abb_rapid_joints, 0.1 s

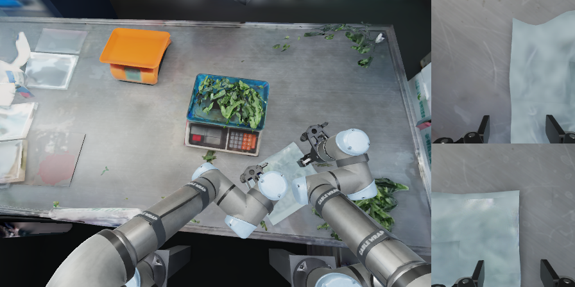R joints -77 -96 -136 -29 93 -19, 447 -318 37, 15 9 -99, 54 -84 0, 62. L joints -131 -105 -120 -45 90 -74, 277 -118 35, 0 0 -100, 54 -84 0, 62. Camera 169 -7 942, 35 7 -93, 3 -100 -6
T_ROB_R: MoveAbsJ [-76.6,-96.0,-135.6,-29.2,93.2,-19.0], vmax, fine, tool0;
T_ROB_R: g_MoveTo 62.3;
T_ROB_L: MoveAbsJ [-131.5,-105.2,-119.7,-45.4,90.0,-74.3], vmax, fine, tool0;
T_ROB_L: g_MoveTo 62.3;

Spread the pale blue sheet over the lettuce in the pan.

T_ROB_R: MoveAbsJ [-76.3,-98.8,-136.1,-25.9,93.1,-18.7], vmax, fine, tool0;
T_ROB_R: g_MoveTo 58.2;
T_ROB_L: MoveAbsJ [-131.3,-106.9,-120.6,-42.8,89.9,-74.1], vmax, fine, tool0;
T_ROB_L: g_MoveTo 58.2;
